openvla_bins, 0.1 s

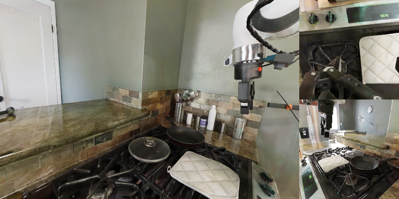R 340 44 437, 6 99 9, -71 10 -70, 88. Camera 407, 7 -98 -20

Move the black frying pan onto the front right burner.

126 129 136 126 125 129 140
